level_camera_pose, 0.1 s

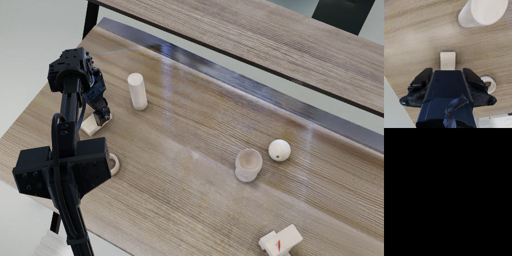R -195 758 452, 0 100 -1, 74 0 -67, 55. Camera 810, 0 88 48, 100 0 0
R451689363500600499574500433055

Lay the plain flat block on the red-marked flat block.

R452692363500600501575500433056
